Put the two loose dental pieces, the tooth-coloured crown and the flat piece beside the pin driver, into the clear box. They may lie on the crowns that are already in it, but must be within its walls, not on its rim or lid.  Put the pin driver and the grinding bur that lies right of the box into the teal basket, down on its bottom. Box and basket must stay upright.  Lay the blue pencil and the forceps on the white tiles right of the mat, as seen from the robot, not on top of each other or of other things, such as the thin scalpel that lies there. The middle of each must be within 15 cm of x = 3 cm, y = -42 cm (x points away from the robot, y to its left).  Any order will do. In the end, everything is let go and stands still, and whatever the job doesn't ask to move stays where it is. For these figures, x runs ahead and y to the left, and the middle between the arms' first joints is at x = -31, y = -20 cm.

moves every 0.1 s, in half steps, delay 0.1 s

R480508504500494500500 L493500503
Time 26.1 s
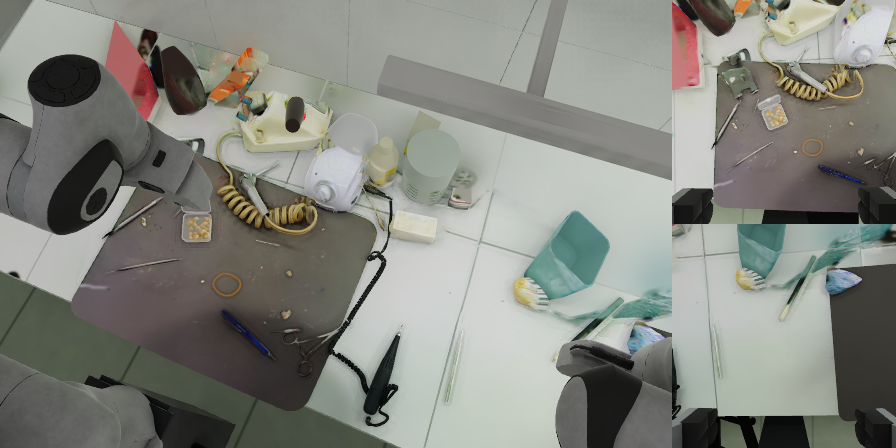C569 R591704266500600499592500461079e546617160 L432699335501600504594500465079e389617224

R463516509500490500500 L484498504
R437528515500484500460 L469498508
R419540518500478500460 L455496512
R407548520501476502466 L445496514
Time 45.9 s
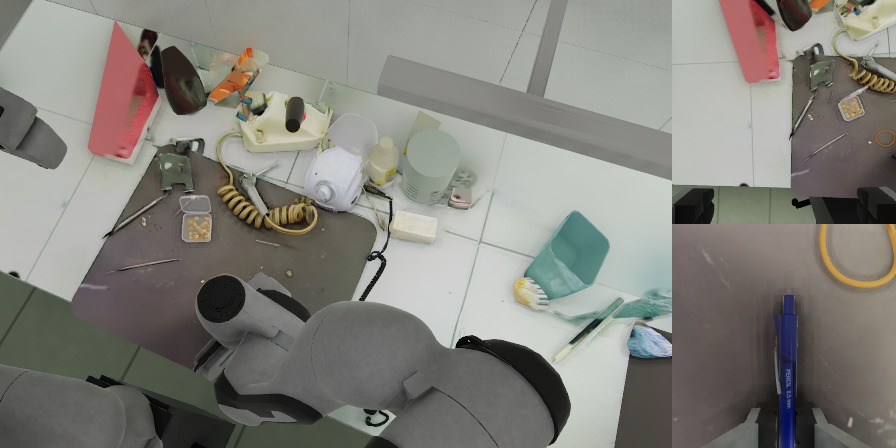C569 R458776296500600500565500576010e527644249 L382695348501600504594500465078e390616229

R500500500500500500495
R500500500500500500495
R500500500500500500495
R500500500500500500508
hold
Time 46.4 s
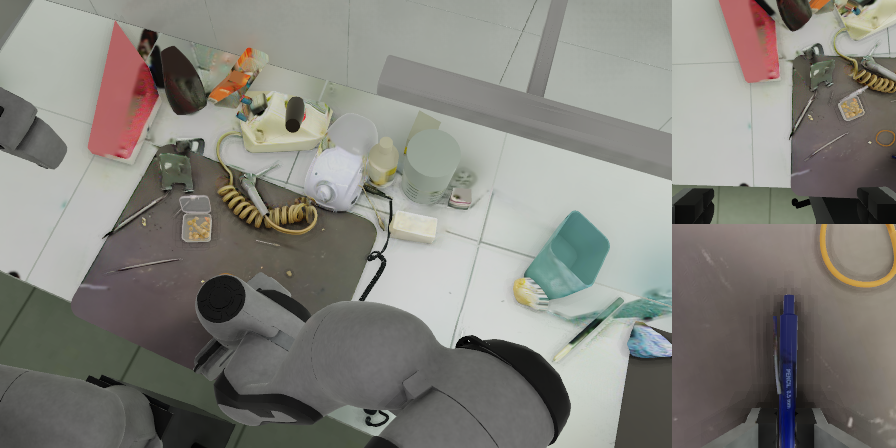C569 R458776296500600500565500576010e527644249 L382695348501600504594500465078e390616229

hold
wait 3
R500482500
R500464500
R507436501500498500500
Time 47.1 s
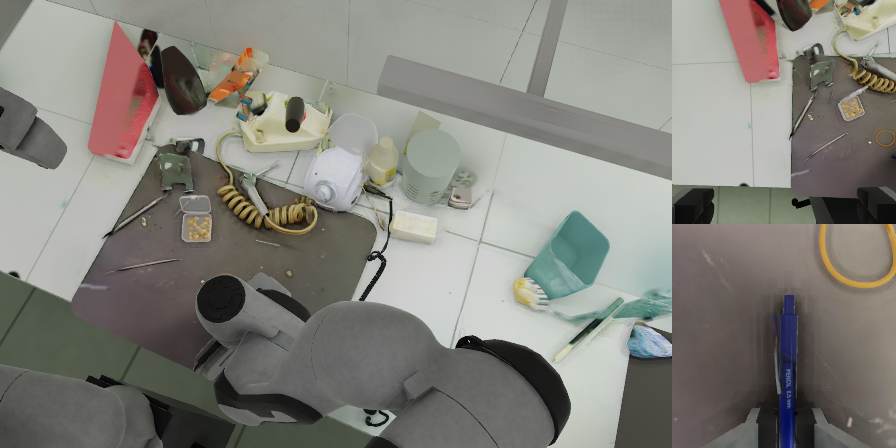C569 R458775296499600500565500576010e528642249 L382695348501600504594500465078e390616229

R517416500499496498500
R540412499497494497500
R560418499497490497500
R581440498495488498500
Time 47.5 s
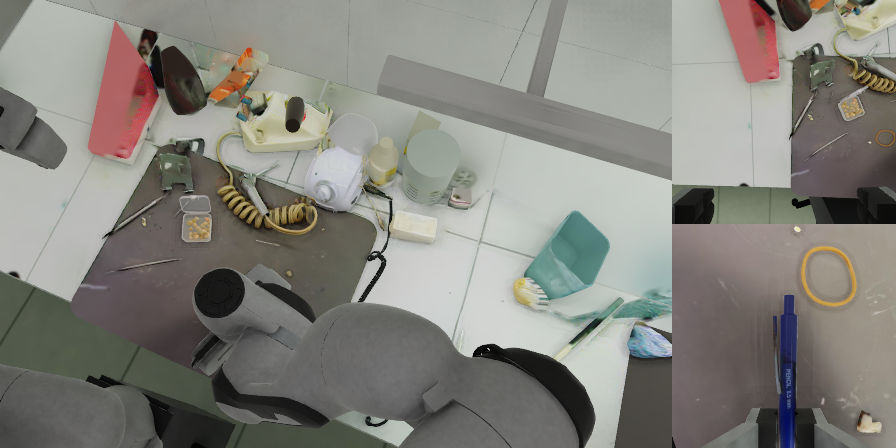C569 R459765298499600503565499576010e532638246 L382695348501600504594500465078e390616229

R594460499493488499500
R600478496493488499500
R598488497493488499500
R594492499494486500500
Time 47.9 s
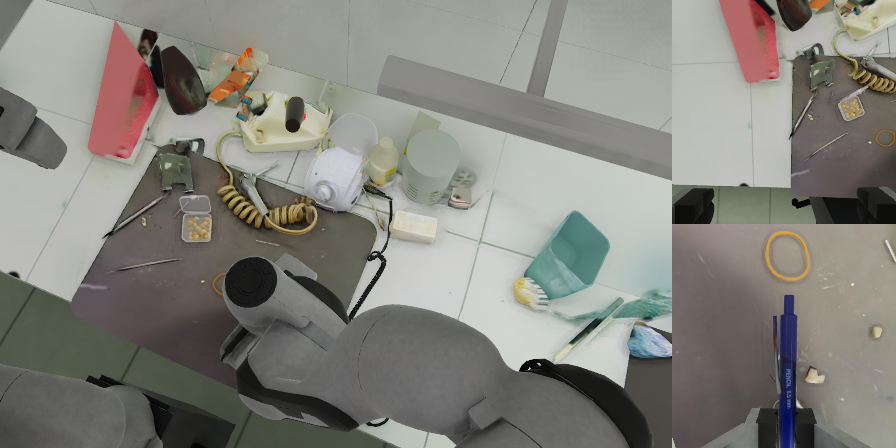C569 R473760299501600502562498579010e539631242 L382695348501600504594500465078e390616229

R590494498494486502500
R588494499495486504500
R589494501497486503500
R589494501498488505500
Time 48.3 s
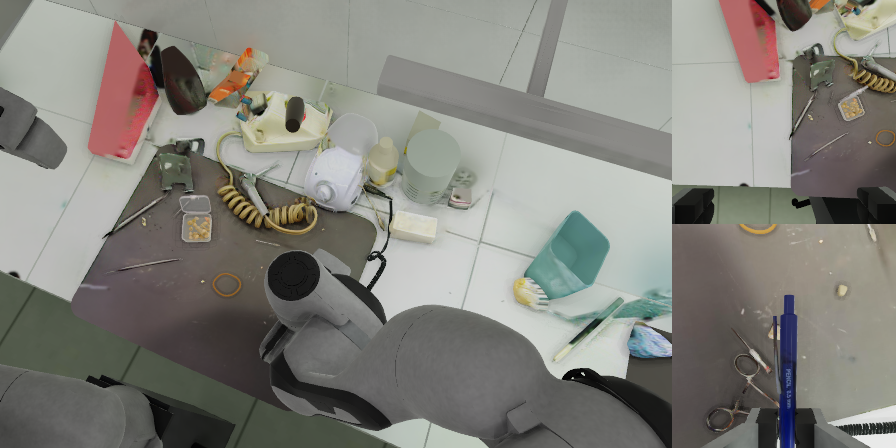C569 R487760301502600501558498582010e545628240 L382695348501600504594500465078e390616229

R590494503498488505500
R590492503497488503500
R588492503497486503500
R586492504497486503500
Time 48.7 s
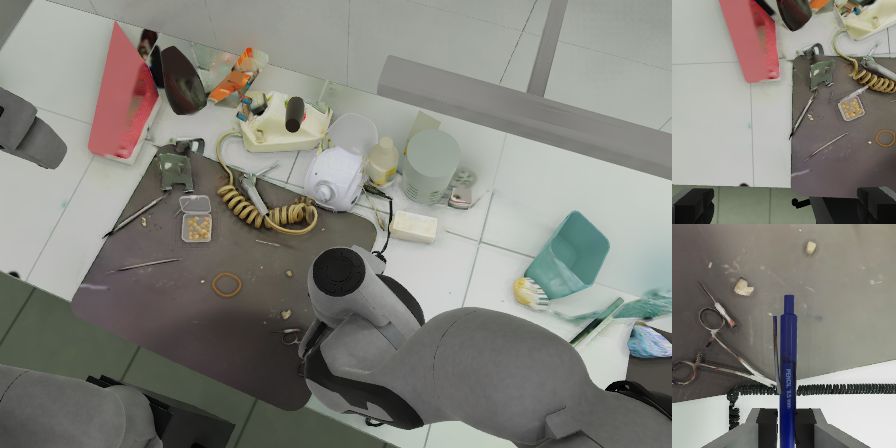C569 R504760302502600501553498585010e551625238 L382695348501600504594500465078e390616229

R586494504498486505500
R586494504498488505500
R587496506498488505500
R587496506498488505500
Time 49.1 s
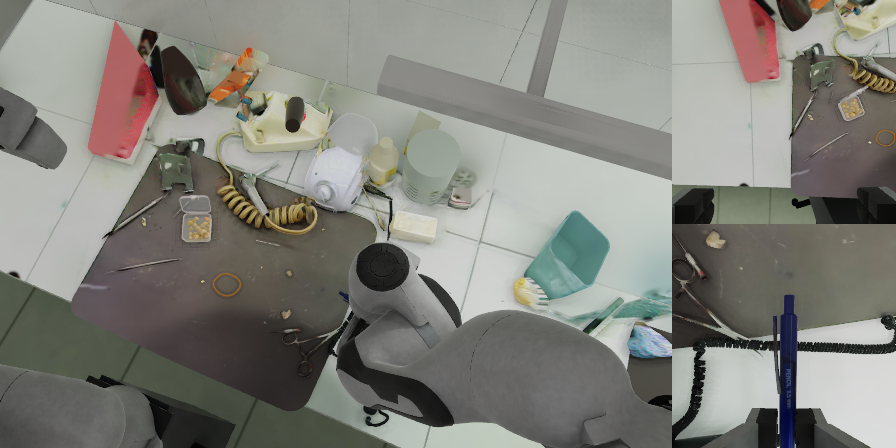C569 R516759303502600501550499587010e556624236 L382695348501600504594500465078e390616229

R585494507498486505500
R585494509500486504500
R584494509500486504500
R584496509500486504500
